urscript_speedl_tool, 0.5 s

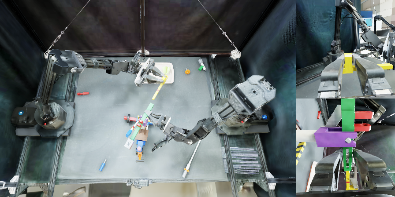R 8 788 288, -87 -1 50, -2 -100 -5, 18. L 82 749 442, 84 -26 -48, -48 7 -87, 16. Camera 974, 1 91 42, 100 -2 0

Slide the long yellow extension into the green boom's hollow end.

speedl(in_tool([0.000, 0.000, 0.000, 0.00, 0.00, 0.00]), a=5) # right
rq_move(255) # right
speedl(in_tool([0.000, 0.024, 0.010, 0.01, 0.00, 0.00]), a=5) # left
rq_move(255) # left
